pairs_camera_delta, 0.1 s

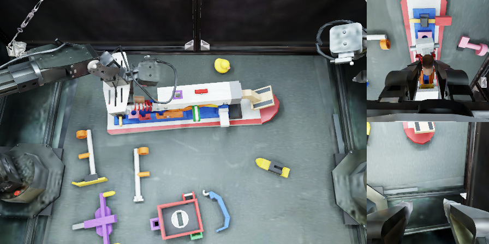R 358 -112 628, -5 16 99, 4 -99 16, 39. L -137 -63 800, 25 29 92, -6 -95 31, 19. Camera 849, -4 -35 -94

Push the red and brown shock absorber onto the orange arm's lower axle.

R: position x=+0 y=+0 z=+0 | L: position x=-1 y=+5 z=+6 rotation rx=-0.9 ry=-1.1 rz=+0.0 grip=-19
